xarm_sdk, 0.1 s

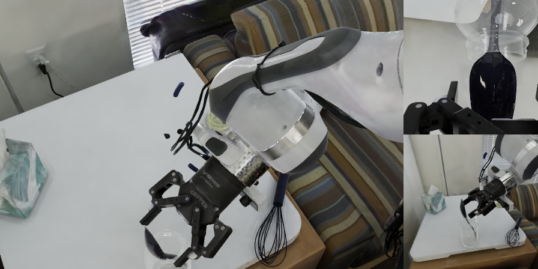R 585 281 203, 34 81 -48, -92 38 -1, 88. Camera 381 515 929, 28 -52 -81, -88 -47 0
arm.set_servo_cartesian([585.3, 280.9, 202.8, -178.5, 61.3, -111.2])
arm.set_gripper_position(850)

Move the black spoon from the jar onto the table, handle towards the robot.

arm.set_servo_cartesian([599.0, 292.8, 189.6, -180.0, 60.1, -113.7])
arm.set_gripper_position(465)
